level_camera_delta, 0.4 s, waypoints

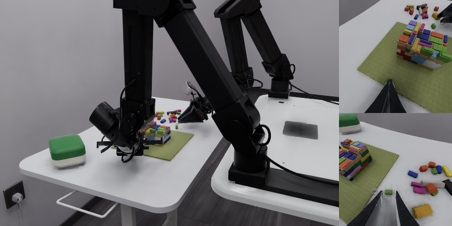R 41 377 982, -86 51 -4, -5 -1 100, 24. L -106 393 795, -1 57 82, 100 -1 2, 0. Camera 409, 0 34 94, 100 0 0

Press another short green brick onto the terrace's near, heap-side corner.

R494487505509436476499 L500500500500500500500
